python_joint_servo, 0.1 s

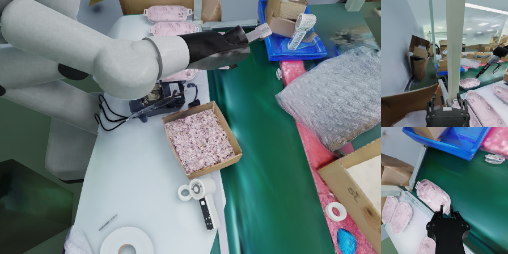R joints 76 24 -98 -53 106 47 6, 554 -47 36, 16 50 -85, 43 -81 -39, 23. L joints 36 11 -31 -123 -18 15 -38, 366 320 166, 93 -28 -24, -29 -96 0, 69. Camera 366 -714 790, 3 46 -89, 100 -7 -1
right.servo_j([1.321, 0.411, -1.719, -0.924, 1.849, 0.825, 0.098])
right.gripper.move(0.023)
left.servo_j([0.629, 0.194, -0.539, -2.150, -0.315, 0.256, -0.656])
left.gripper.move(0.069)

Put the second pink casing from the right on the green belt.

right.servo_j([1.379, 0.481, -1.781, -1.038, 1.691, 0.862, 0.269])
right.gripper.move(0.024)
